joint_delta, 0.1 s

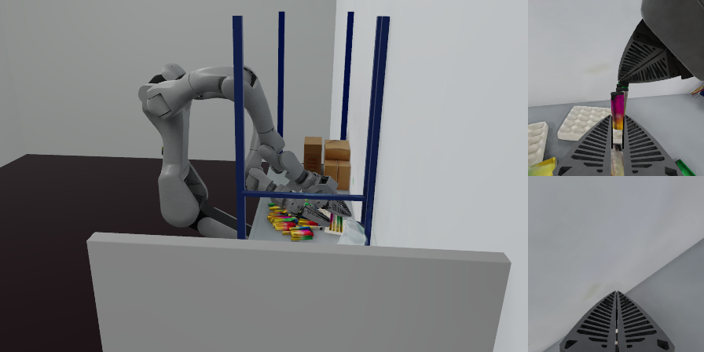R joints 34 -19 -164 -109 -158 30 13, 680 -148 87, 72 20 -67, -34 -74 -59, 0. L joints 0 -8 152 -92 -122 -59 54, 607 -119 36, 88 -28 -39, -27 -96 8, 17. Camera 527 -1767 824, -9 93 -34, 99 10 0

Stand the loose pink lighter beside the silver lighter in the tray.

L497477508510499512524486
